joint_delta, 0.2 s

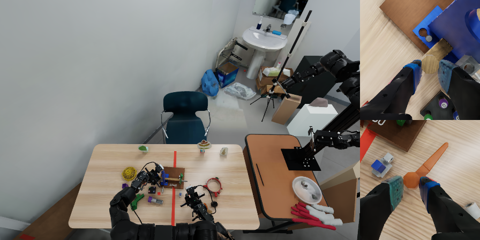R joints -4 32 -36 88 27 -6 -20, 276 -114 51, 64 29 -71, 42 -91 0, 15. L joints -47 -26 68 50 -45 -23 34, 386 90 61, 32 -36 -88, -76 -64 -2, 18. Camera -68 -62 1273, 62 0 -78, -1 -100 -1

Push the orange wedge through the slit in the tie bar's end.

R527508451496473576508485 L500500500500500500500482
